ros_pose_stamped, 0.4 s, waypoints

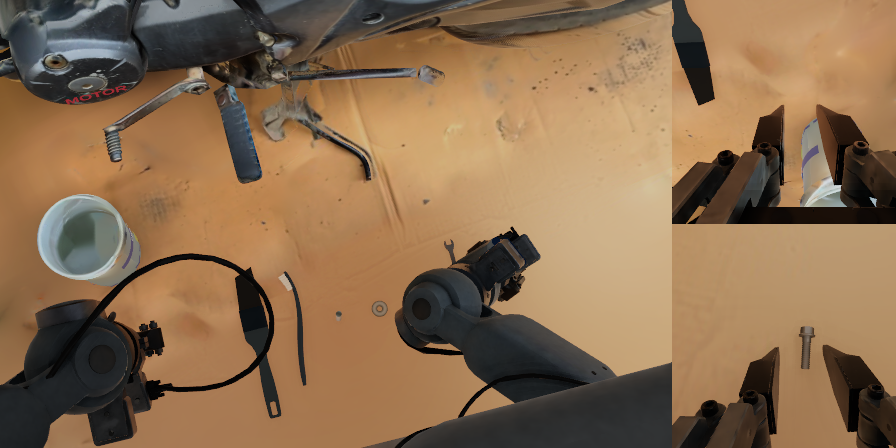R 281 -258 14, 23 -57 -79, -93 -36 -1, 30. L 270 299 173, 17 0 -99, 0 100 0, 21. Camera 122 70 1226, 22 -5 -97, -24 -97 0
right_pose: {position: {x: 0.2813, y: -0.2576, z: 0.0135}, orientation: {x: 0.780, y: -0.534, z: 0.272, w: 0.182}}
right_gripper: {position: 0.0296}
left_pose: {position: {x: 0.2704, y: 0.2989, z: 0.1728}, orientation: {x: 0.000, y: 0.996, z: -0.002, w: 0.085}}
left_gripper: {position: 0.0214}

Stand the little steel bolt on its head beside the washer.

right_pose: {position: {x: 0.2781, y: -0.2586, z: 0.0087}, orientation: {x: 0.779, y: -0.535, z: 0.271, w: 0.182}}
right_gripper: {position: 0.0000}
left_pose: {position: {x: 0.2702, y: 0.2989, z: 0.1727}, orientation: {x: 0.000, y: 0.996, z: -0.003, w: 0.085}}
